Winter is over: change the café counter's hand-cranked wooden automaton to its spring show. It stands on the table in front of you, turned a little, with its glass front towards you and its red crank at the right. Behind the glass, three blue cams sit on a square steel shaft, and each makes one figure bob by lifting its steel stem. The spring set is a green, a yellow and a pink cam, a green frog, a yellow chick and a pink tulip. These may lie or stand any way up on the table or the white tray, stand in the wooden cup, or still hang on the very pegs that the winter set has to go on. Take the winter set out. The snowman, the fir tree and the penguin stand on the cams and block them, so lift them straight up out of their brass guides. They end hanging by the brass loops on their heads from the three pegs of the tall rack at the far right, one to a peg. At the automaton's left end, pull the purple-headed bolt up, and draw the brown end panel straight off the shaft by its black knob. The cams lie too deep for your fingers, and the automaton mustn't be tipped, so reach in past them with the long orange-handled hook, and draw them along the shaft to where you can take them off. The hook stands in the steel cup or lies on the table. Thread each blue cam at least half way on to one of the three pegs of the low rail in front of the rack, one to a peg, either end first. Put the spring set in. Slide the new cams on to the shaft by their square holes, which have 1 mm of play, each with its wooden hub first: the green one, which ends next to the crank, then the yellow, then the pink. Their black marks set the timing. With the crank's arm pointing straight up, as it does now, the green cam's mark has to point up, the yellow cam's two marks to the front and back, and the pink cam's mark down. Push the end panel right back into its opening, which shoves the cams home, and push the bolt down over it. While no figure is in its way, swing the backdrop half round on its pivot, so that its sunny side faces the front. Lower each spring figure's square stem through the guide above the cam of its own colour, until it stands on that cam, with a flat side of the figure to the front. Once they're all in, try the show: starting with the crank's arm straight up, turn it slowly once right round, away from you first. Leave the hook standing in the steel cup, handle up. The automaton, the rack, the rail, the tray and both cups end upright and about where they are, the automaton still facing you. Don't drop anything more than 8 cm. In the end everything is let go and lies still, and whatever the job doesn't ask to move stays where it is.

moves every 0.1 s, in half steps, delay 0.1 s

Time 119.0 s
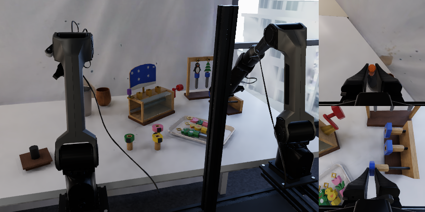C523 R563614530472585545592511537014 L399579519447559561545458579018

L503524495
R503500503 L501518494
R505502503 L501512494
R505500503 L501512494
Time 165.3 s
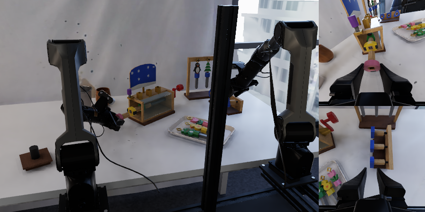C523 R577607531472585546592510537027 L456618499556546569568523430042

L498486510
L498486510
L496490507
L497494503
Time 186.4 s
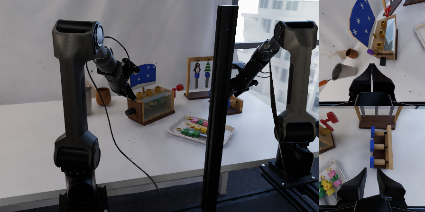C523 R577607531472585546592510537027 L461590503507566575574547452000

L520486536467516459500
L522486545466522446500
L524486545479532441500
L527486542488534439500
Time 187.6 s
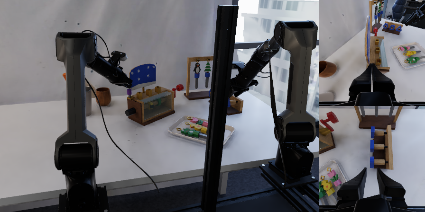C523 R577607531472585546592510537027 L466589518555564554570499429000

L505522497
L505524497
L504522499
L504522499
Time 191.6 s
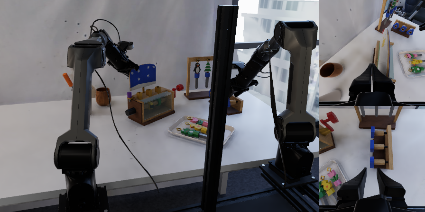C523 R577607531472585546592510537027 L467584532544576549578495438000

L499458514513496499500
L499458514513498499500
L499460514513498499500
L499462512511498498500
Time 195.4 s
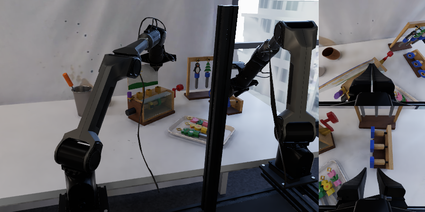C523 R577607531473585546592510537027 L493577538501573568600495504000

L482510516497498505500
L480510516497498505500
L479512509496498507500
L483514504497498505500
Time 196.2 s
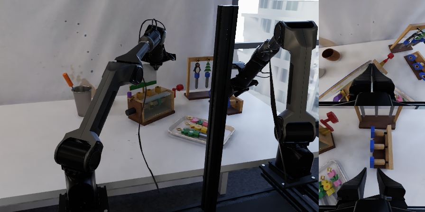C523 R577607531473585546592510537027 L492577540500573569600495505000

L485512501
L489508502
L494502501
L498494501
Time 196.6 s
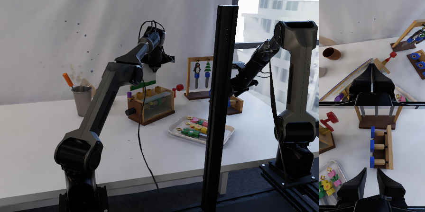C523 R577607531473585546592510537027 L491579540499574567600497505000

L498496501
L498494501
L498494501
L498494501
L498496501
L498496501
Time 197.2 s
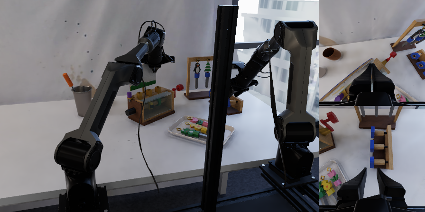C523 R577607531473585546592510537027 L491579540499574567600497505000

L500496502
L500496502
L500496502
hold
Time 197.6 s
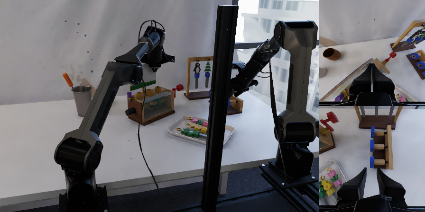C523 R577607531473585546592510537027 L491579540499574567600497504000

hold
L498504500
hold
hold
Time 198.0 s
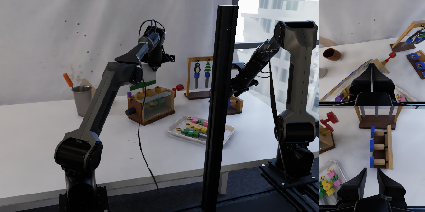C523 R577607531473585546592510537027 L491578540499574567600497504000

hold
hold
R478508474489488493514 L508492485
R457516448481476487514 L516480469
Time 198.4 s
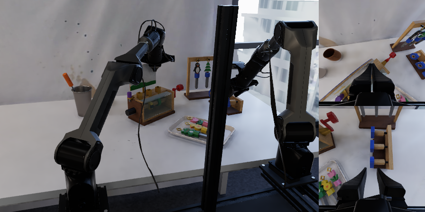C523 R577608531473585545592510537030 L491578540499574567600497504000

R436522416469464476507 L507478446496500501500
R422524397464454469500 L503476431492502500500
R420524390465452465500 L481484411484508500500
R422524390470452464500 L459492399477512501500
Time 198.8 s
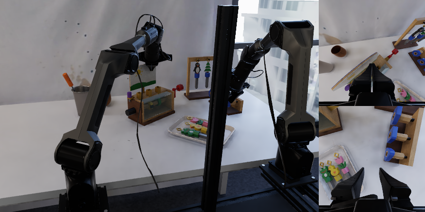C523 R567612516477594525584506554040 L487575532496576565600501506000

R423522393478454466500 L441500387478520497500
R425522393481454469500 L431504384479526493500
R432522399484456473500 L430502384487528486500
R441524403487460478500 L434500383494530484500
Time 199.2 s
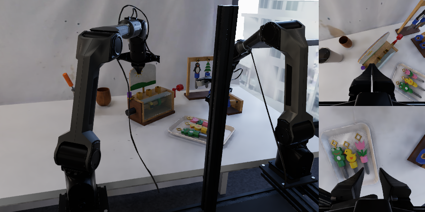C523 R553615498489599508566501575040 L474574514502583556600501496000

R457520424489470485500 L435498385504526483500
R469516441492478490500 L435498387513522482500
R486510466496488493500 L434496389522512487500
R498506483497494495500 L432494391527504490500
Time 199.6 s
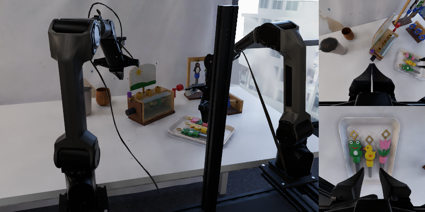C523 R545618487495600503553500585040 L458574495515582556598493484000

R504504493 L431492395530494495540
R506504493 L427492396531486499540
R506504493 L433494403527480500540
R506504493 L437494411524476504529
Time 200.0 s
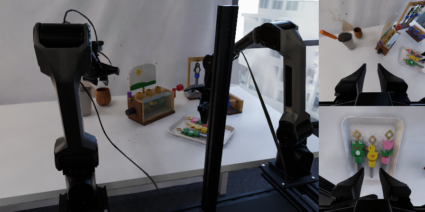C523 R545618486495600503552500586040 L444573475512571569599495488038

R505502495 L455494433516478502515
R503502497 L469496449513482499505
L490498475507490496500
L502498490503496495500
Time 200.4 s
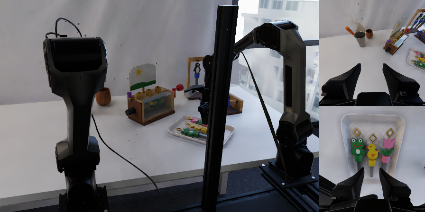C523 R545618485496600502551500586040 L434572463499565576600500501060

L510498500
L512500503
L512500503
L512500503
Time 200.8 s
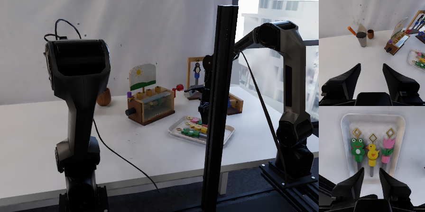C523 R545618485496600502551500586040 L434572462498564577600500503060

L510500502
L510500502
L508500502
L506502499
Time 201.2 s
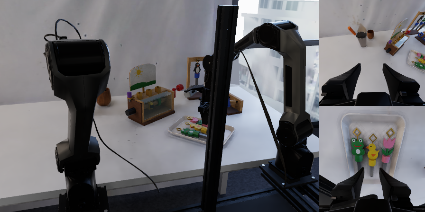C523 R545618485496600502551500586040 L434572463499564577600498503060

L504502499
L504502499
hold
hold
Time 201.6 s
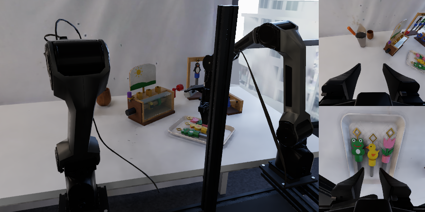C523 R545618485496600502551500586040 L434572463499563577600497503060

hold
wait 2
R500518500
R501536502498502500500
R500550502
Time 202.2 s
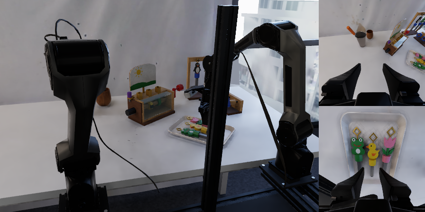C523 R546620484497600501551501586040 L435572463500564577600497503060

R497554505
R494546509
R494538509
R494526507
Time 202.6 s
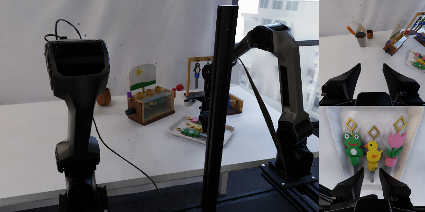C523 R547628484499600499551501586040 L435572463500564577600497503060

R494520507
R495510505
R495506505
R495502505
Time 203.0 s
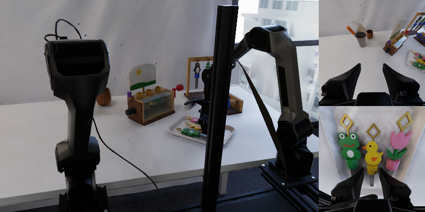C523 R547631484499600500552501586040 L435572463500564577600497503060

R495502505
R495502505501500502460
R495502505501500502460
R495500503501500502475
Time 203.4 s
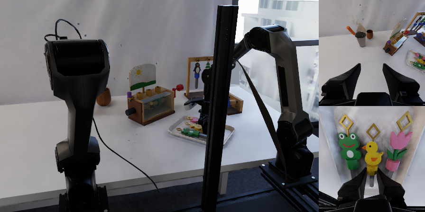C523 R546631484498600500552501586025 L435572463500564577600497503060

R497500503502500500477
R497500503502500500477
R497500503502502500477
R497486503
R497470503
R489450510509500506490
R480430514514500512490
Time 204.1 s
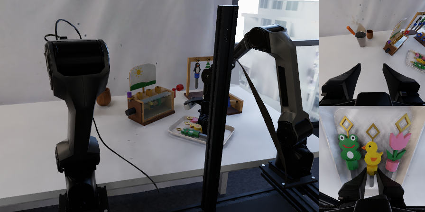C523 R546630485498600501552500585024 L435572463500564577600497503060

R453416532531504526490
R428412548544506538490
R409406562554508548490
R398404570557510555490
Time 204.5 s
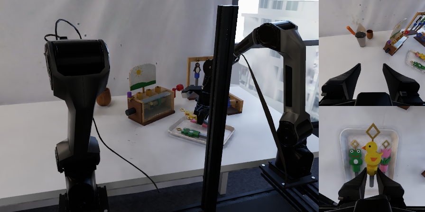C523 R538619491484597518553493584024 L435572463500564577600497503060

R394400571554510558490
R394396573551510560490
R394390573549510561490
R394386571546510563490
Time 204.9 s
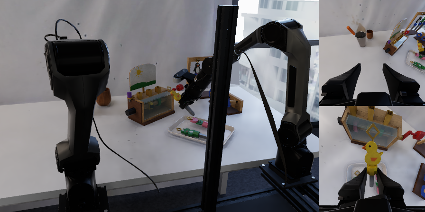C523 R520606503459579545560486579024 L435572463500564577600497503060

R392384572544508564490
R391386574544508564490
R394386571542506564490
R399388566543504562490
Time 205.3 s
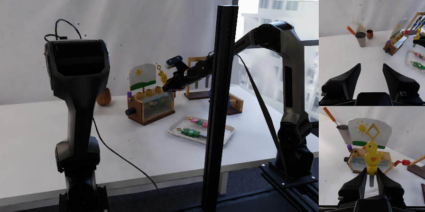C523 R501591516440548563568490572024 L435572463500564577600497503060

R413396559535502558490
R424404551532502555490
R450440535523500539490
R469474519517500525490
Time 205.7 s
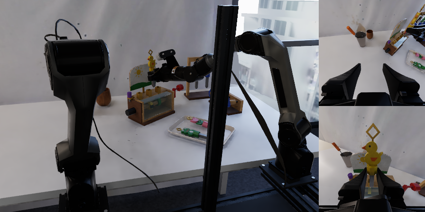C523 R487579526431517571572498570024 L435572463500564577600497503060

R485494509509500513490
R491500502506498508490
R496490501505498505490
R498482500503500505490
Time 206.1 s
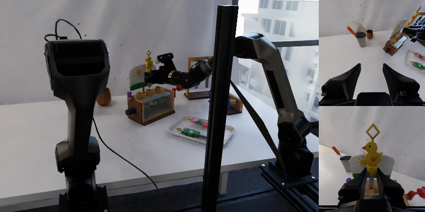C523 R484580528431510571572500570024 L435572463500564577600497503060

R498482500
R498482500
R498482500
R498482500
R498482500
R498484500
R500484500
R500486500
R500488500
R500490500
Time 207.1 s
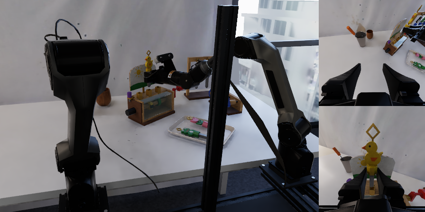C523 R484580527431509571572500570024 L435572463500564577600497503060

R500494500
hold
hold
hold
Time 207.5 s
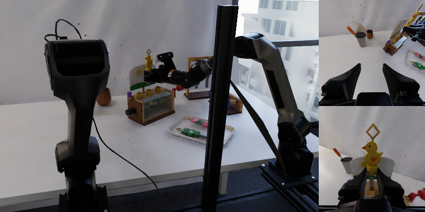C523 R484579527430508571572500570024 L435572463500564577600497503060

R500504500
R501508502499500498490
R501512502
R503516505497502495490
R503516505497502495490
R503514505
R501522502
R501528502
R501526502
R502532500
R502538500
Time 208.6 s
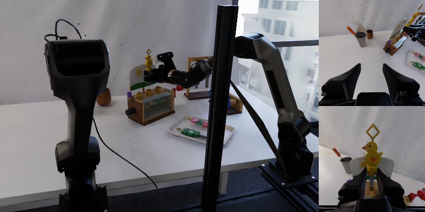C523 R484579528431508572572500570024 L435572463500564577600497503060

R502536500
R502542500495500495490
R500544500495500495490
R500542500495500497490
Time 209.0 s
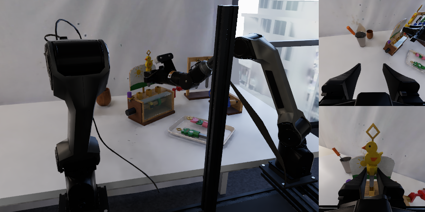C523 R484580528431508572572500569024 L435572463500564577600497503060

R502536500
R502532500
R502528499
R502528499
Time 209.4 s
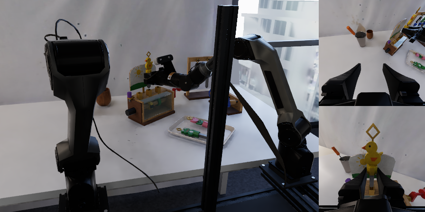C523 R483581528431508572572500569024 L435572463500564577600497503060

R502528499
R502524500
R502516500
R500508500
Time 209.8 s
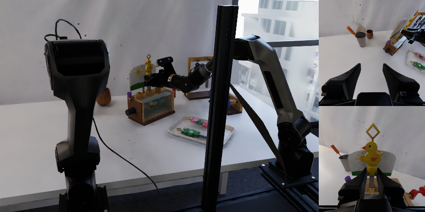C523 R484584528431510572572500569024 L435572463500564577600497503060

R500508500
R500506500
R500506500
R500506500
R500506500
R500506500
R500504500
R500504500
R500504500
R500504500
R500504500
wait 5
R498508500
R496514499
R497518497
R499522496
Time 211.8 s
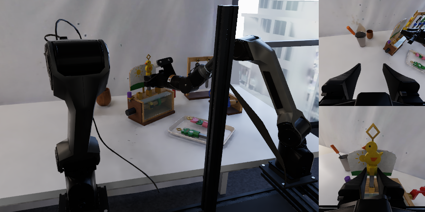C523 R483585528431510572572500569024 L435572463500564577600497503060

R499514496
R499512496
R499510494
R501506494
